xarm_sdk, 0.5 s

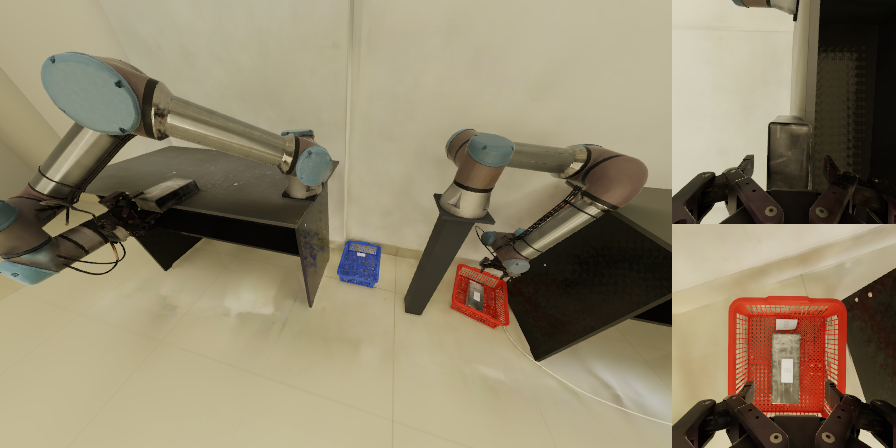R 161 -697 219, -1 1 -100, -35 -94 0, 88. L -248 792 750, 100 -1 1, 1 -1 -100, 88. Camera -665 20 1112, 76 17 -62, 21 -98 0
right.set_servo_cartesian([160.9, -697.3, 219.3, -179.7, 0.4, -20.5])
right.set_gripper_position(850)
left.set_servo_cartesian([-247.5, 792.4, 749.6, -89.7, -0.5, -90.6])
left.set_gripper_position(850)

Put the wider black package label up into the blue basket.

right.set_servo_cartesian([160.9, -697.2, 219.1, -179.7, 0.4, -20.5])
left.set_servo_cartesian([-226.1, 791.7, 752.9, -89.7, -0.5, -90.6])
left.set_gripper_position(462)
